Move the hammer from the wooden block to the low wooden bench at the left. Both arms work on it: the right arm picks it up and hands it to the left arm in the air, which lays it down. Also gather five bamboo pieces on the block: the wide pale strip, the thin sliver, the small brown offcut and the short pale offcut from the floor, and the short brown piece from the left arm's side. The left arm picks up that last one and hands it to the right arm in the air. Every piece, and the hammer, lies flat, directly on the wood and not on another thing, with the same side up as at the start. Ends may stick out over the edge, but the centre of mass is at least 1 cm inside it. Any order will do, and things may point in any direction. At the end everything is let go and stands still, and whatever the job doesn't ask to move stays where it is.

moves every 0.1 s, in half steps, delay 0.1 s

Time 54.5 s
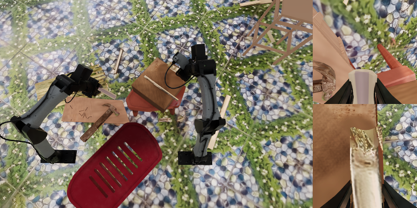C573 R532697356461586534561496579035 L420718338527593524543466583029

R500496496
R500496496
R500496496
R500496496
R500496496
R500496496
R498524496498500502490
R496552496494500504490
R494562494492498505490
R493554491493498508490
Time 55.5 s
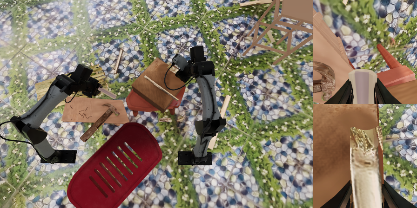C573 R532705356462587531561499579035 L420718338527593525543465583029

R492524493497498508490
R495504492500498506490
R494504496
R494504496
R494504496
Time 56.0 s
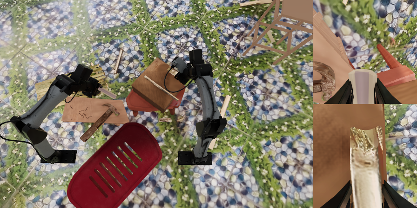C573 R532707356461586532561499579035 L420718338527593525543465583029

R494504496
R496504496498498504514
R496504498498500504514
R498504500498500502512
hold
hold
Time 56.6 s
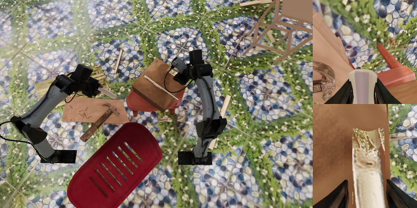C573 R531708355459586531561501579048 L420718338527593525543465583029

hold
R506464494
R511424489502500500500
R480414494510498499500
R450434498516494499500
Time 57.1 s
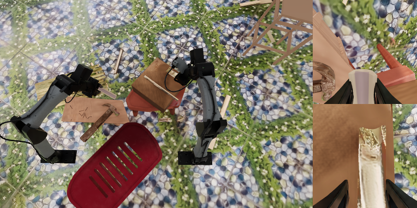C573 R531698352458586530561501579048 L420718338527593525543465583029

R431464490508494495500
R448482492504496494500
R450484496509500493500
R444496494509500493500
R433494489511500491500
